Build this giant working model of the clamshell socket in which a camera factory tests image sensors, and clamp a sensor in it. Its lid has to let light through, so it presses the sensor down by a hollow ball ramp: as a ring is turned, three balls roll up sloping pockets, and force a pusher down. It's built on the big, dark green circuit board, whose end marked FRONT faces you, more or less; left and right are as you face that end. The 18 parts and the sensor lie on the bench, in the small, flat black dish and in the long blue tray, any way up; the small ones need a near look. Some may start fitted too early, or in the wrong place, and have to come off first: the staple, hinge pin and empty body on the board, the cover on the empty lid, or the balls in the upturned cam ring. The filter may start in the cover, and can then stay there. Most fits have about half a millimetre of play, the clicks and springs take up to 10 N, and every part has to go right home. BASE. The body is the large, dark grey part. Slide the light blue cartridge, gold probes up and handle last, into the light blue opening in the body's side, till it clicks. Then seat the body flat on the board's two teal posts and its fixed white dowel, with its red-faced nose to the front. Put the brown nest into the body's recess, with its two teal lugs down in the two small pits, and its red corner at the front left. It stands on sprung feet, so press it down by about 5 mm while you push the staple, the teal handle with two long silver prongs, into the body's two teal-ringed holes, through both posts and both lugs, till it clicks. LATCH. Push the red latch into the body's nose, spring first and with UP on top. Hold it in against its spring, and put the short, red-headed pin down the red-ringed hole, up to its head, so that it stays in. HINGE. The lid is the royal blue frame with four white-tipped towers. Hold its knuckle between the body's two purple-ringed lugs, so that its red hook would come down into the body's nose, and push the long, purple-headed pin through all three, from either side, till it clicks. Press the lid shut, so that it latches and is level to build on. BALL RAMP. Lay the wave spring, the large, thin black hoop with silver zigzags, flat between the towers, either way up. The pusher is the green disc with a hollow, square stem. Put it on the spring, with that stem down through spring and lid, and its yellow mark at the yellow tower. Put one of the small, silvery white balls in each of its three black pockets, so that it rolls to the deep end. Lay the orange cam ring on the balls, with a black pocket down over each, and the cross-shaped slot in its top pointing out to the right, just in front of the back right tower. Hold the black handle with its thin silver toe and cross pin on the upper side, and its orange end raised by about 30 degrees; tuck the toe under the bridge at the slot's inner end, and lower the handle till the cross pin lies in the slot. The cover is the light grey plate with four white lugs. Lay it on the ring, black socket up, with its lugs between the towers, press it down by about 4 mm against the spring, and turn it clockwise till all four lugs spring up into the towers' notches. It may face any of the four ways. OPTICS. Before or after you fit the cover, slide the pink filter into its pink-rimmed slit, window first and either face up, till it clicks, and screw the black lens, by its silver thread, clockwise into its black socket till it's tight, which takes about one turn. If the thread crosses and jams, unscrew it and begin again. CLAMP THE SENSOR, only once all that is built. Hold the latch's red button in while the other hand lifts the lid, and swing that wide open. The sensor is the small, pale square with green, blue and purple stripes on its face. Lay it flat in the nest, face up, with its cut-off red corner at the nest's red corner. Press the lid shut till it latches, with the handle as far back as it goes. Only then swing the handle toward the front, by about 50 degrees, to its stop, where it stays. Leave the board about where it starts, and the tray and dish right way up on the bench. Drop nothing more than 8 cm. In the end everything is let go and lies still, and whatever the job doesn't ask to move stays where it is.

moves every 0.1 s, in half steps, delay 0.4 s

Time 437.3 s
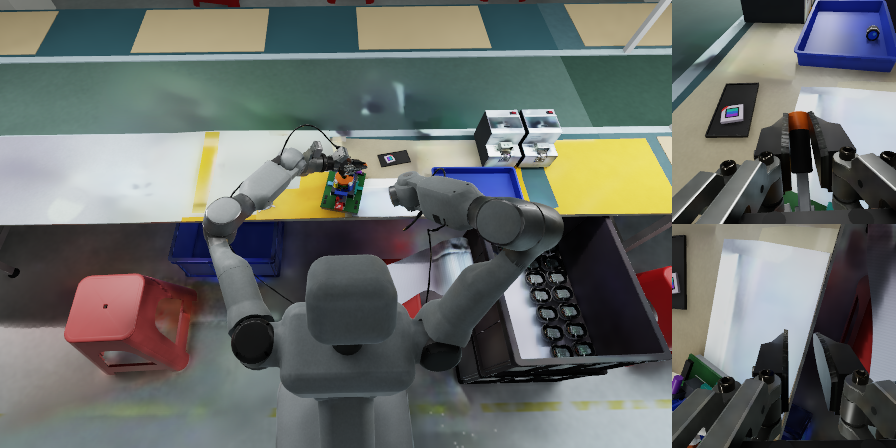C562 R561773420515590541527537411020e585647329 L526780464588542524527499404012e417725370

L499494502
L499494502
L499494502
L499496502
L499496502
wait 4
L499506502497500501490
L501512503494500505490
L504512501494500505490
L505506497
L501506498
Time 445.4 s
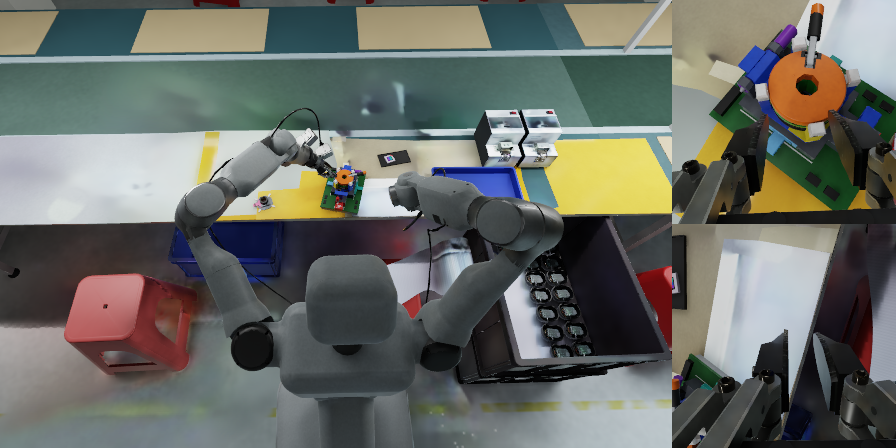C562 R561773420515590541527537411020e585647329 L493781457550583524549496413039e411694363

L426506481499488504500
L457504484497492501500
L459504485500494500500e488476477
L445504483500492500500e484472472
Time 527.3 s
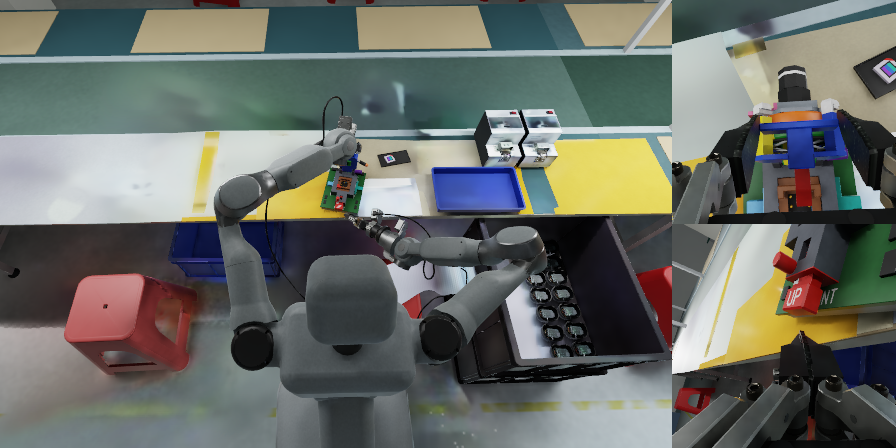C562 R505802423430534563555582518000e623721348 L510768476512580559598500480050e434695372

L503508511
L500508506
L500506500
L501506498
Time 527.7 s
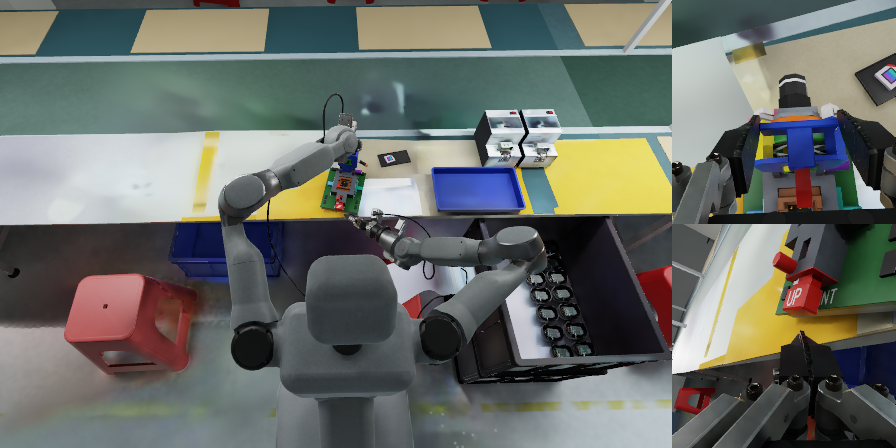C562 R505802423430534563555582518000e623721348 L510768479512580559598500480050e436696372

L501506498
L501506498
L500506500
L500506500
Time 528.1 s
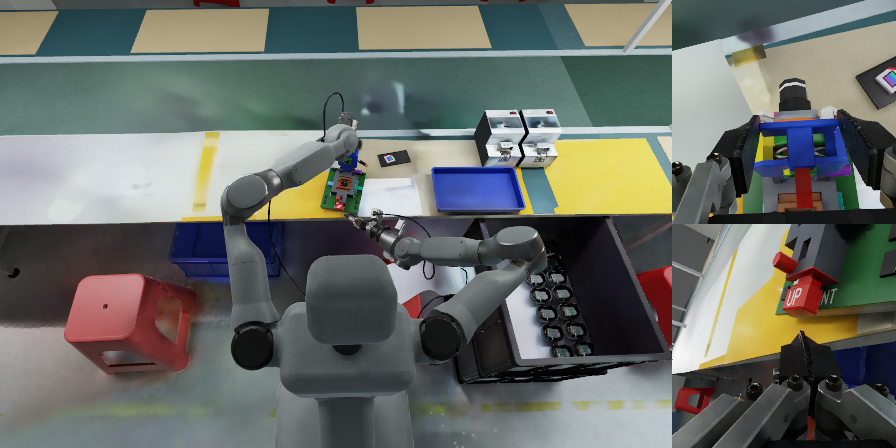C562 R505802423430534563555582518000e623721348 L510769480512580559598500480050e437696373

L501504498
L501504498
L501504498
L501504498
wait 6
R500500500500500500540 L500502500500500500514
R500500500500500500540 L500502500500500500512
R500500500500500500540 L500500500500500500508
R500500500500500500524 L500492500
R500500500500500500512 L500492500
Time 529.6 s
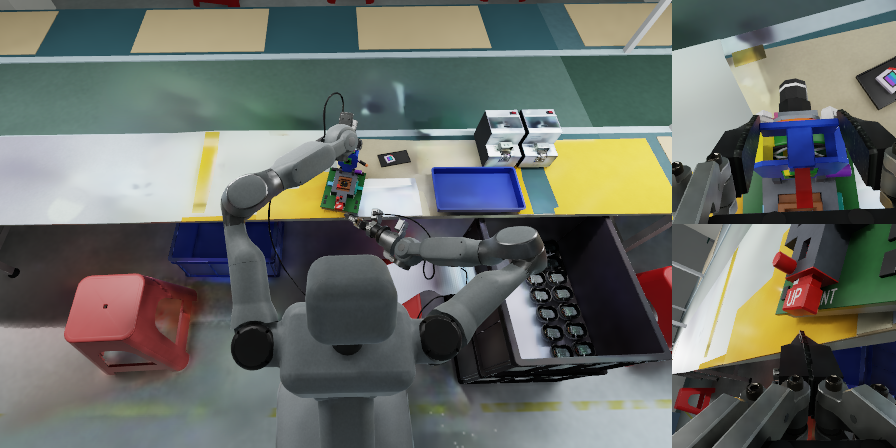C562 R505802423430534563555582518004e623721348 L510769480512580559598500480051e437696373

L499494502
L499494504
L499496502
hold
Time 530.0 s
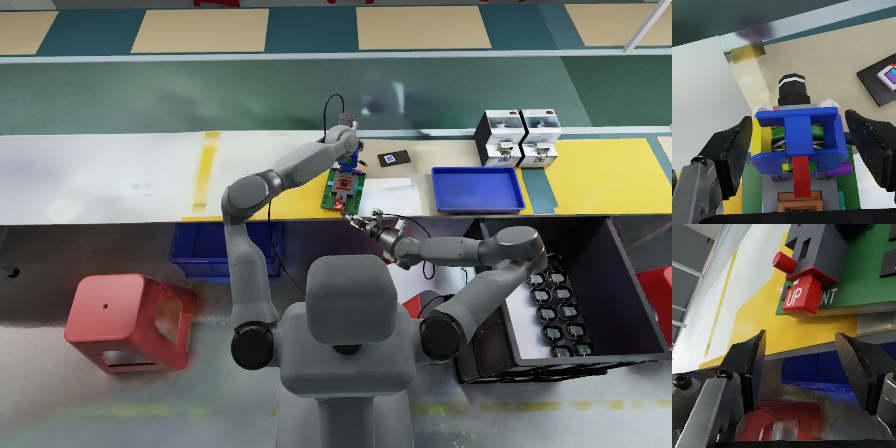C562 R505802423430534563555582518050e623721348 L510770480512580559598501480060e437697373

R518480524505500483500 L495466477
R536460547508500467500 L490436453
R542450561510500469500 L498446468
R542464559507498477500 L505482489
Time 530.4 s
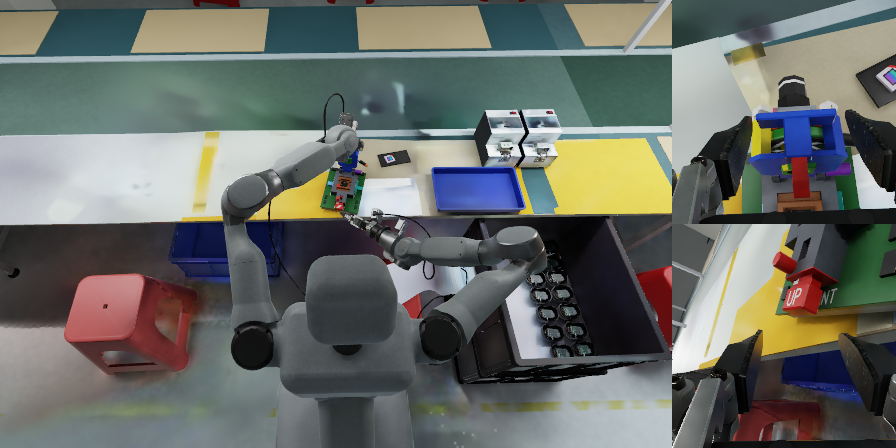C562 R505802423430534563555582518052e623720348 L511770480512580559598501480060e436696373

R549478559505500477500 L501506496
R536482545505502485500 L501506498
R529486542504498487500 L501506498
R539494550502498482500 L501506498
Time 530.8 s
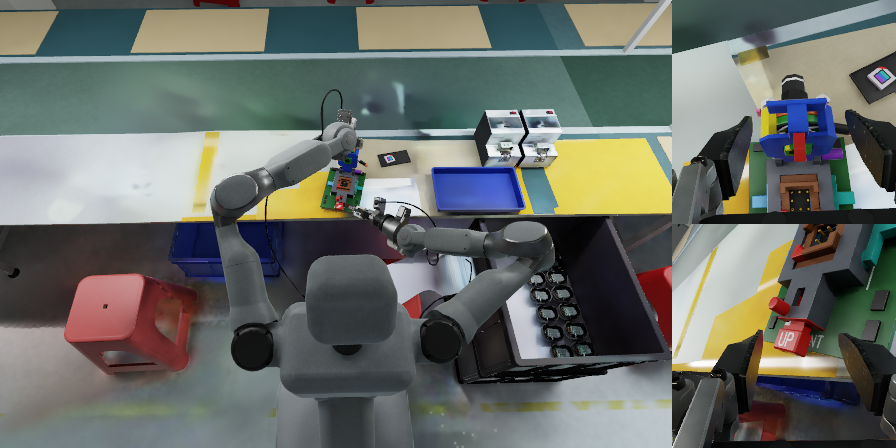C562 R511796431436544563569569521052e623712347 L509760475512579560598500480060e432691370

R550486568504500480500 L501506498
R533486548504500487500 L501504498
R536492547502500486500
R541498551501498484500
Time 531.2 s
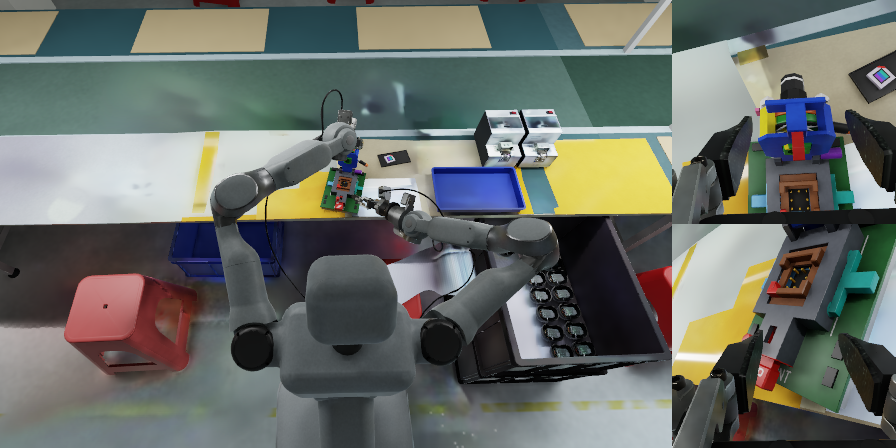C562 R518794440442551563577559523052e623706346 L509761474512580559598500480060e432691370

R551492566503500482500
R537494549502500486500
R535496549502498486500
R542500553501496484500e485498514
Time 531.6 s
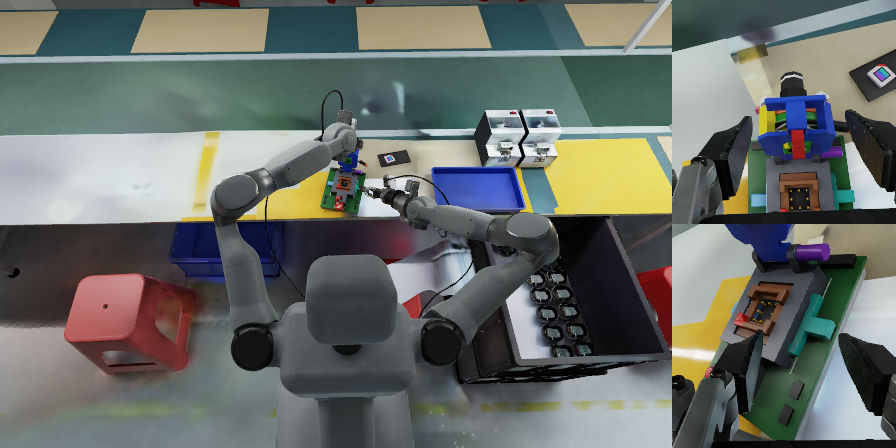C562 R527793451448557563584549525052e620702348 L509761474512580559598500480060e432691370

R551498564502498482500e482498517
R535494549502500488500
R531498548502500488500
R538504554501498484500
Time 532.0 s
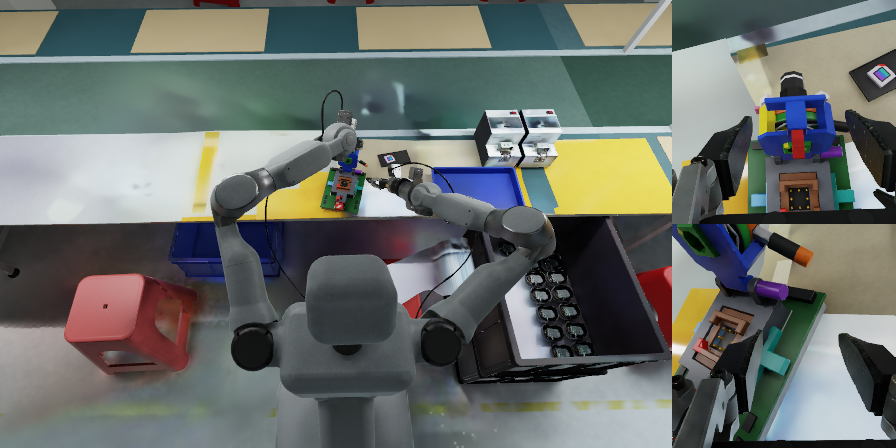C562 R535793460453563562588538528052e617700351 L509761474512580559598500480060e432691370

R547506563502496482500
R538506545500498485500
R541510544501500484500
R539516548500496481500
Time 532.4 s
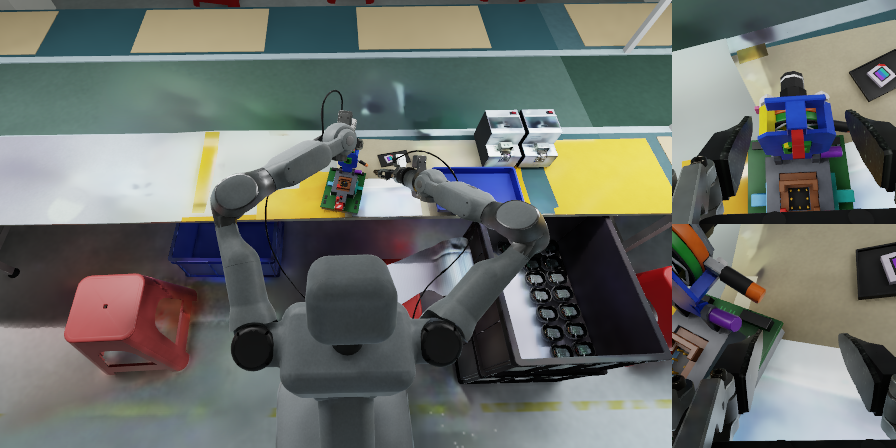C562 R542793470459567562591529529052e613699354 L509761474512580559598500480060e432691370

R541516551500496481500
R538512545499498483500
R527514534498496485500
R521514527500496487500
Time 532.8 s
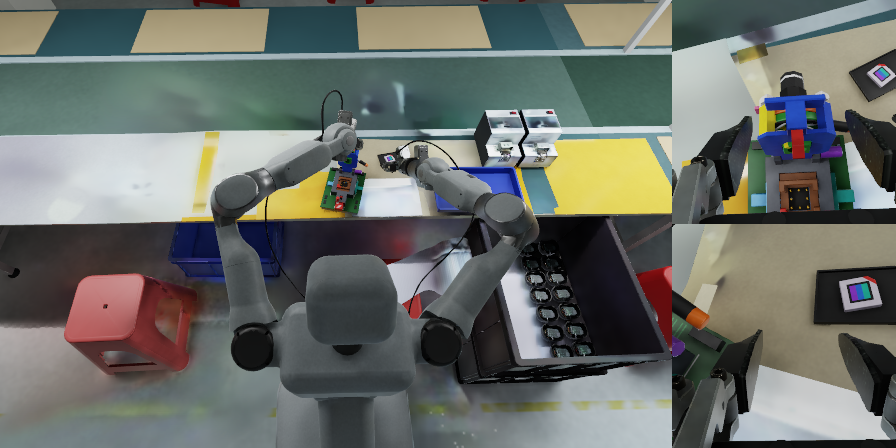C562 R549796479465572560593518533052e607699359 L509761474512580559598500480060e432691370

R519514521499498489500
R514512515499498491500
R510510514500498492500
R510510514500498492500
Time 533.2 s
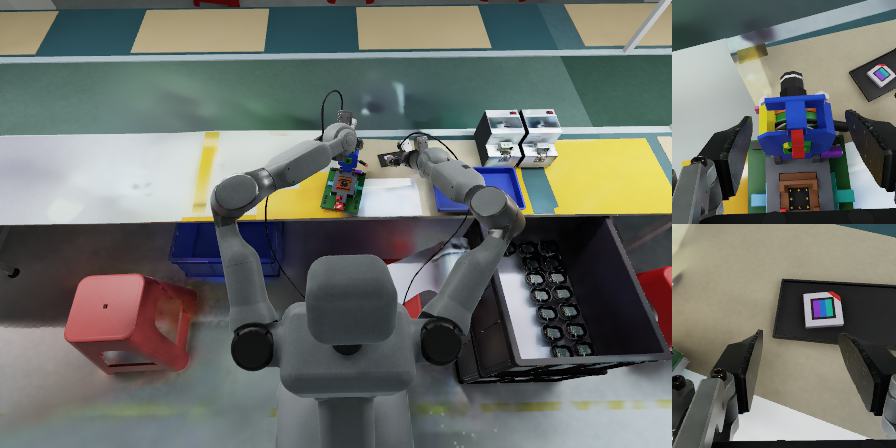C562 R555798486471576559593509535052e601700364 L509761474512580559598500480060e432691370

R509510511500498494500
R507508511500498494500
R507508511500498494500
R502504507
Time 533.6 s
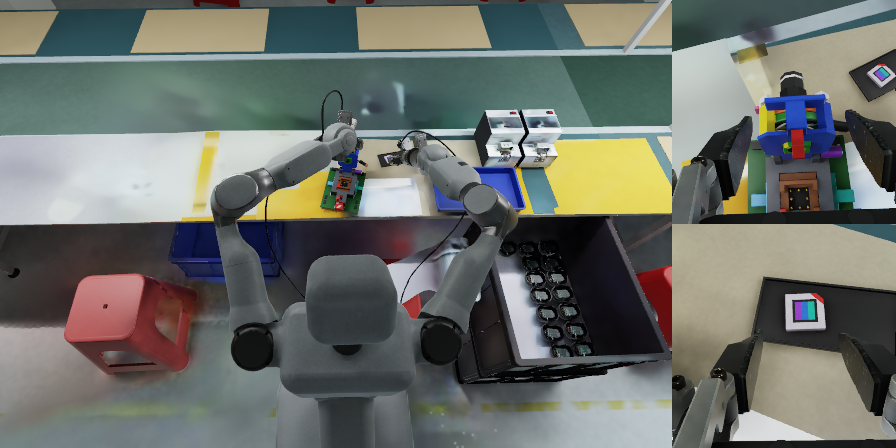C562 R558801489475578558593502537052e597701366 L509761474512580559598500480060e432691370

hold
hold
hold
R495516511498500499494
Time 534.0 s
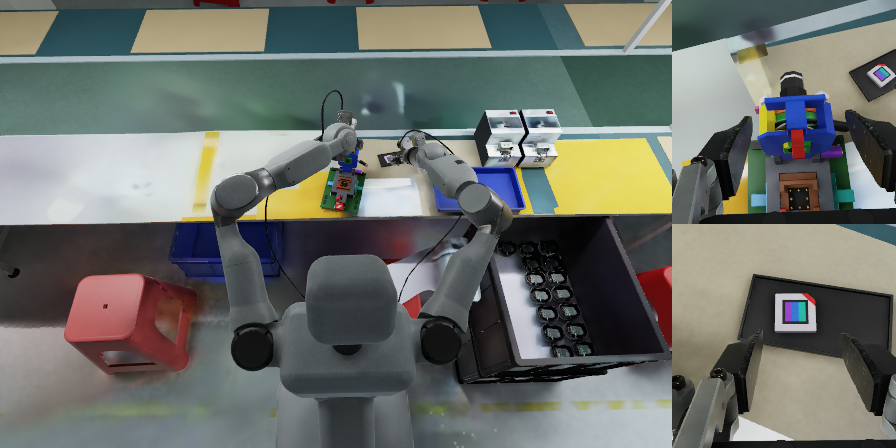C562 R559802490477579557592499538052e595702368 L509761474512580559598500480060e432691370

R490530520498500499494
R488530517
R493522517
R493516517
R491514514
